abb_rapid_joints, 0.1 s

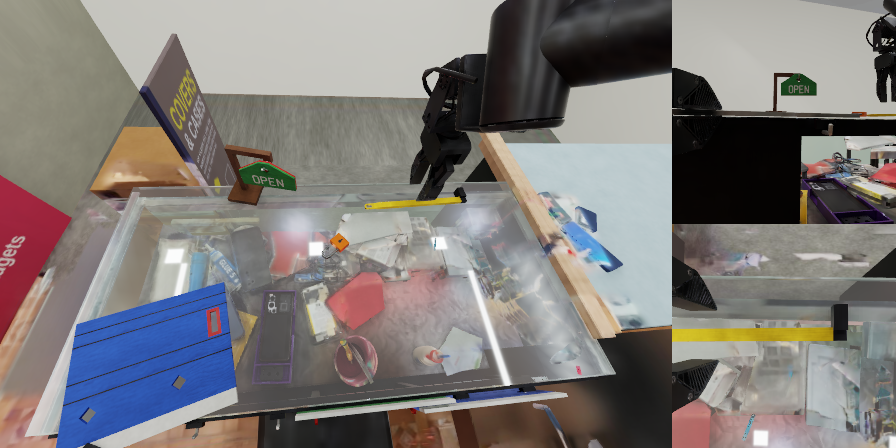R joints 57 -150 -43 -97 128 -41 -46, 491 -220 235, 0 -4 -100, -100 -4 1, 45. L joints 73 19 28 -99 -87 -32 69, 74 346 175, 94 -34 0, 0 0 -100, 5. Camera 164 26 656, 50 -10 -86, -8 -99 7
T_ROB_R: MoveAbsJ [57.3,-150.0,-43.1,-97.5,128.3,-40.5,-46.5], vmax, fine, tool0;
T_ROB_R: g_MoveTo 44.8;
T_ROB_L: MoveAbsJ [72.6,18.6,27.8,-98.8,-86.6,-31.7,69.4], vmax, fine, tool0;
T_ROB_L: g_MoveTo 5.1;

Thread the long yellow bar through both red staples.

T_ROB_R: g_MoveTo 45.3;
T_ROB_L: MoveAbsJ [78.5,18.2,30.8,-104.6,-84.2,-33.1,67.1], vmax, fine, tool0;
T_ROB_L: g_MoveTo 0.0;
